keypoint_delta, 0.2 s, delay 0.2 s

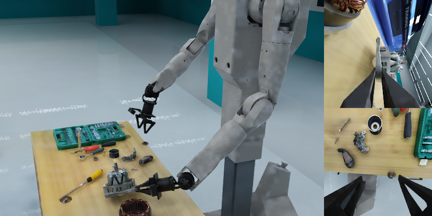R -106 806 1878, -26 95 -18, -42 6 91, 87. L -102 867 1375, -97 23 10, -19 -92 35, 14. Base. Camera 926, 0 34 94, 100 0 0

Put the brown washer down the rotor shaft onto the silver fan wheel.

R518525534493505507503497522 L500500500502512495497487505 B500500500
